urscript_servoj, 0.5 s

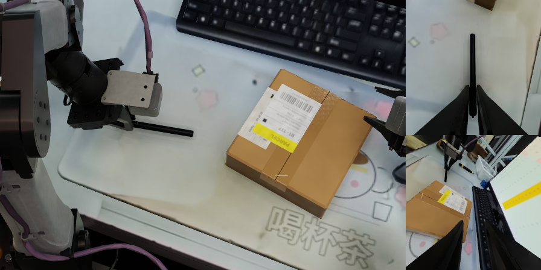R joints -2 92 45 -6 -66 -90, 331 -88 144, 28 90 -33, 80 -2 60, 36. L joints 22 98 49 -48 26 102, 249 251 28, 7 -44 -89, -98 -20 2, 12. Camera -107 -2 881, 40 15 -91, 34 -94 0
servoj([-0.0366, 1.6110, 0.7843, -0.1016, -1.1474, -1.5794]) # right
rq_move(153) # right
servoj([0.3823, 1.7149, 0.8615, -0.8321, 0.4524, 1.7739]) # left
rq_move(220) # left

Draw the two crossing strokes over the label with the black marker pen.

servoj([-0.0357, 1.5957, 0.7939, -0.0934, -1.1718, -1.5616]) # right
servoj([0.3800, 1.7475, 0.8279, -0.7709, 0.5377, 1.7767]) # left
rq_move(255) # left
